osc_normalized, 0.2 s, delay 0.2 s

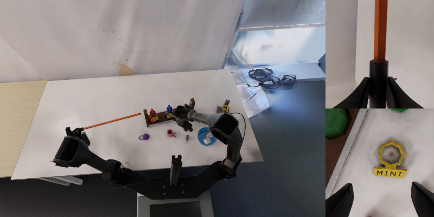R 275 -93 64, 16 -16 -97, -78 -62 -2, 69. L 250 536 119, 90 8 -43, -43 -10 -90, 20. Camera -183 39 1031, 52 -1 -86, -6 -100 -3

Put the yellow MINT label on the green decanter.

[-0.011, -0.015, -0.024, 0.004, 0.007, -0.052, -0.40, 0.000, 0.000, 0.000, 0.000, 0.000, 0.000, 1.00]
